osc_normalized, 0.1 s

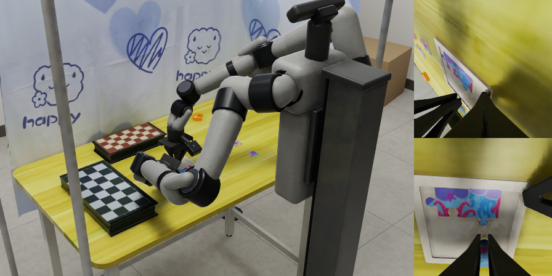R 417 141 28, -1 1 -100, -7 100 1, 7. L 371 183 13, 35 -67 -65, -9 67 -74, 0. Camera -818 1024 969, 67 -55 -49, -64 -77 0

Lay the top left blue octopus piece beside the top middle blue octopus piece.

[0.003, -0.015, 0.003, 0.000, 0.000, 0.000, 1.00, 0.000, 0.000, 0.000, 0.000, 0.000, 0.000, 1.00]
